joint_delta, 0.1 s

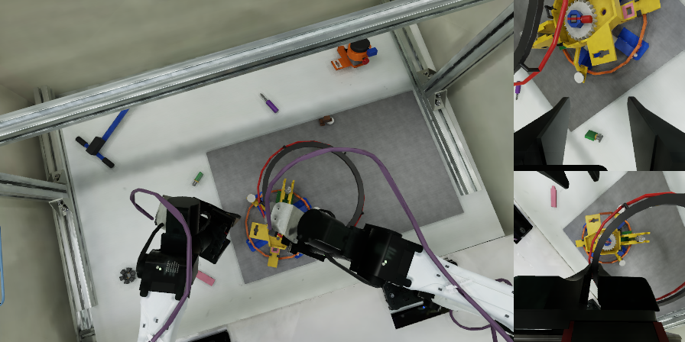R joints 51 85 73 -45 -7 -1, 208 -19 178, 27 49 -83, 82 -57 -7, 12. L joints -23 84 69 -53 11 -72, 271 125 160, 27 -32 -91, -68 60 -42, 63. Camera 233 70 956, 18 -5 -98, -28 -96 0

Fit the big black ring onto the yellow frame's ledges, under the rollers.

R554545520492447429488 L502501501498512503499
